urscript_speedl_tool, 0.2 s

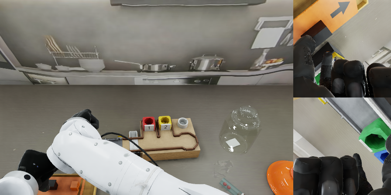R -190 574 424, 0 100 -1, 13 -1 -99, 56, tips -33 -121 179, -35 -194 180, -13 -137 112, 2 -131 102, 13 -132 90. L -274 594 294, 1 100 6, -5 -6 100, 31, tips -1 130 183, -3 176 182, 2 139 117, 13 138 107, 27 128 86. Camera 682, 1 68 73, 100 -1 0

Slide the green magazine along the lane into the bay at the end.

speedl(in_tool([-0.029, 0.007, 0.000, 0.00, 0.00, 0.00]), a=5) # right
rq_move(92) # right
set_thumb([0.000, 0.000, 0.000]) # right
set_index([0.000, 0.000, 0.000]) # right
set_middle([0.000, 0.000, 0.000]) # right
set_ring([0.000, 0.000, 0.000]) # right
set_little([0.000, 0.000, 0.000]) # right
speedl(in_tool([0.000, 0.000, 0.000, 0.00, 0.00, 0.00]), a=5) # left
rq_move(162) # left
set_thumb([0.000, 0.000, 0.000]) # left
set_index([0.000, 0.000, 0.000]) # left
set_middle([0.000, 0.000, 0.000]) # left
set_ring([0.000, 0.000, 0.000]) # left
set_little([0.000, 0.000, 0.000]) # left
